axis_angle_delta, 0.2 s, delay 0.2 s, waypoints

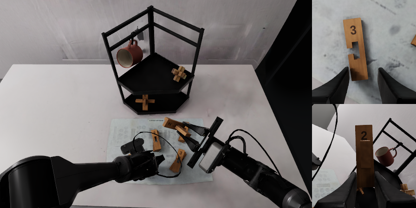R 247 -73 243, 60 80 1, 64 -48 60, 24. L 187 66 26, 22 13 -97, 47 -88 -1, 40. Camera 10 2 715, 57 2 -82, 2 -100 -1

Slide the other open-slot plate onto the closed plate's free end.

right position: 0.0 0.0 0.0; rotation: -0.40 -0.90 -0.18 0.5; gripper: 1.1
left position: -0.2 0.5 -1.1; rotation: 0.66 0.59 0.46 1.2; gripper: 4.0
